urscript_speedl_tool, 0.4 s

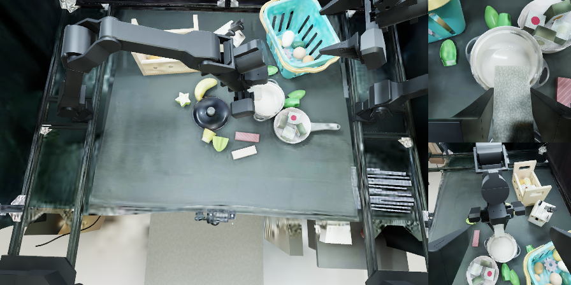R 215 401 327, -76 64 8, 12 1 99, 86. L 106 657 323, 51 86 6, 4 4 -100, 31. Camera 766, 0 97 25, 100 0 0

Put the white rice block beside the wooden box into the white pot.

speedl(in_tool([0.000, 0.000, 0.000, 0.00, 0.00, 0.00]), a=5) # right
rq_move(0) # right
speedl(in_tool([0.087, -0.015, 0.086, -0.03, 0.00, 0.03]), a=5) # left
rq_move(255) # left
